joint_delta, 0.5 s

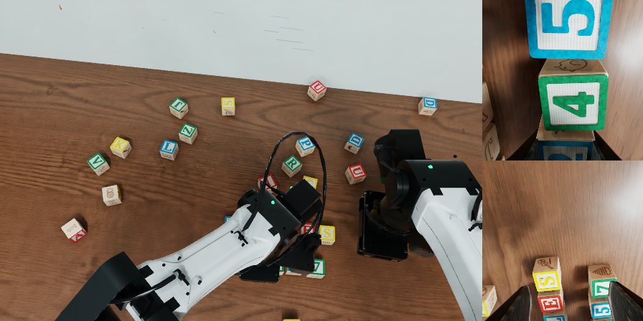R joints 7 108 87 -67 -1 100, 355 -206 110, 2 1 -100, -100 6 -2, 50. L joints -42 126 93 -57 0 47, 314 -23 26, 1 0 -100, -100 -3 -1, 29. Camera 134 9 777, 46 3 -89, 11 -99 3

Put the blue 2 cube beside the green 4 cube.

R500500500500500500499 L499494496501500500521
